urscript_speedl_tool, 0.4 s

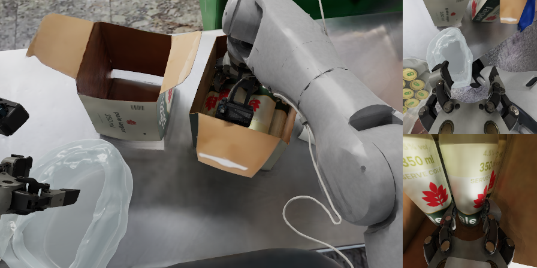R 75 778 403, -6 100 2, -95 -7 30, 58. L -223 581 137, 45 84 29, 86 -34 -37, 87. Camera 912, 0 94 35, 100 0 0

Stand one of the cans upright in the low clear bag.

speedl(in_tool([-0.001, 0.000, -0.018, 0.00, 0.01, 0.00]), a=5) # right
rq_move(188) # right
speedl(in_tool([0.000, 0.000, 0.000, 0.00, 0.00, 0.00]), a=5) # left
rq_move(74) # left
